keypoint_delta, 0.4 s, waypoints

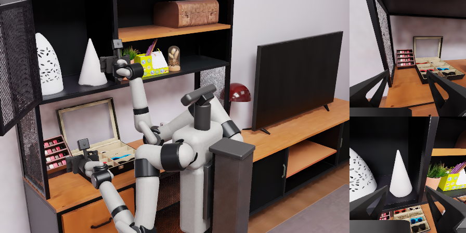R -287 387 1785, -49 0 87, 87 1 49, 89. L -412 748 1559, -53 0 85, 85 -1 53, 89. Base. Camera 518, 0 34 94, 100 0 0

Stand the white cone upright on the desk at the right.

R500500500 L500500500504500503497500498 B511509504
